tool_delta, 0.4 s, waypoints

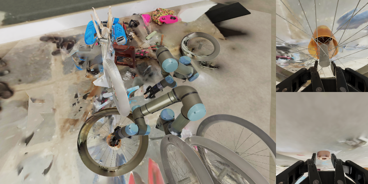R 78 1594 915, -73 65 -22, 29 0 -96, 47. L -200 1406 436, -54 84 7, -14 0 -99, 40. Camera 1590, 0 86 52, 100 0 0

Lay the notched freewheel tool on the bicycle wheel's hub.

R499500500500500500467 L494501486500501500519
